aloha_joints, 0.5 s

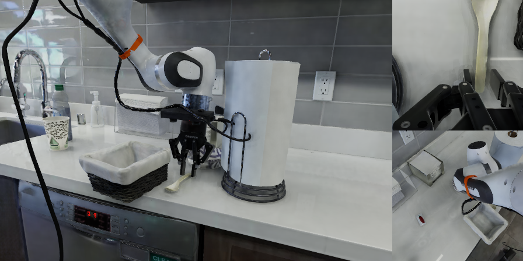R joints 26 29 -39 -114 16 124 -32, 538 -115 16, -23 -4 -97, -18 98 0, 31. Camera 2 -456 290, 83 50 -23, 52 -85 3
[0.459, 0.498, -0.682, -1.983, 0.278, 2.157, -0.562, 0.35]

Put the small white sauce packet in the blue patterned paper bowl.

[0.528, 0.423, -0.719, -1.993, 0.251, 2.124, -0.474, 0.38]
